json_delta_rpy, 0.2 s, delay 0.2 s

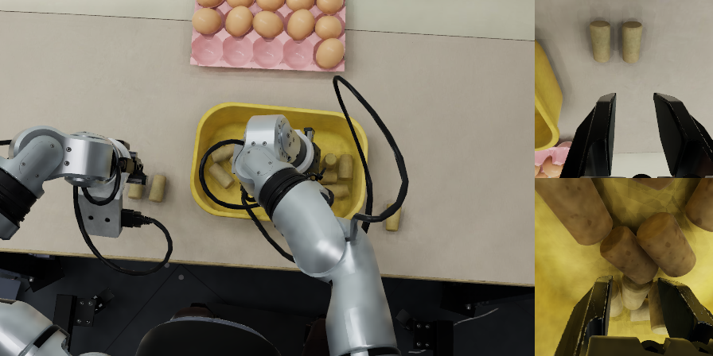R 323 -64 21, -1 -38 -93, 100 2 -2, 33. L 282 192 91, 21 0 -98, 0 100 0, 27. Camera 85 -27 904, 25 3 -97, 13 -99 0

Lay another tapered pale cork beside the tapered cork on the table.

{"right": {"position": {"x": 0.2, "y": 0.3, "z": 0.4}}, "left": {"grip": 0.34}}
